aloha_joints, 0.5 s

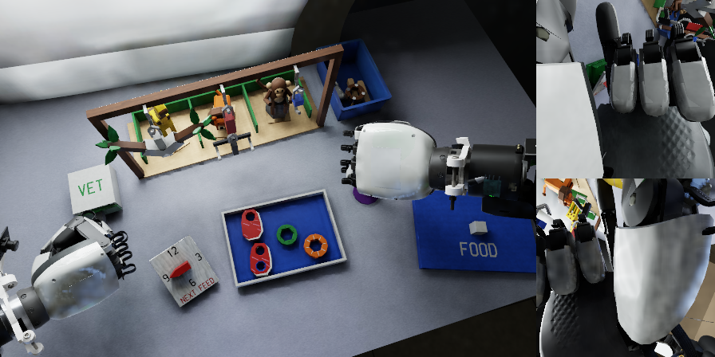R joints -36 -44 52 -67 24 -43, 414 -187 109, 20 -9 -98, -43 -90 -1, 40, tips 22 107 81, 26 44 88, 23 74 8, 41 72 -2, 58 70 -13. L joints 77 -50 67 33 -63 105, 415 271 74, 49 7 -87, 12 -99 -2, 28, tips 34 -100 70, 36 -50 77, 15 -76 6, 30 -74 -6, 46 -72 -18. Camera 225 27 636, 36 -7 -93, -20 -98 0
[1.338, -0.878, 1.166, 0.574, -1.098, 1.838, 0.29, 0.034, -0.100, 0.070, 0.036, -0.050, 0.077, 0.015, -0.076, 0.006, 0.030, -0.074, -0.006, 0.046, -0.072, -0.018, -0.628, -0.771, 0.909, -1.170, 0.414, -0.751, 0.41, 0.022, 0.107, 0.081, 0.026, 0.044, 0.088, 0.023, 0.074, 0.008, 0.041, 0.072, -0.002, 0.058, 0.070, -0.013]

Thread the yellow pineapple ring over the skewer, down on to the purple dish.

[1.338, -0.878, 1.166, 0.574, -1.098, 1.838, 0.34, 0.034, -0.099, 0.070, 0.036, -0.050, 0.076, 0.015, -0.076, 0.006, 0.030, -0.074, -0.006, 0.046, -0.072, -0.018, -0.701, -0.813, 0.928, -0.999, 0.430, -0.921, 0.23, 0.022, 0.107, 0.081, 0.026, 0.044, 0.088, 0.023, 0.074, 0.008, 0.041, 0.072, -0.002, 0.058, 0.070, -0.013]
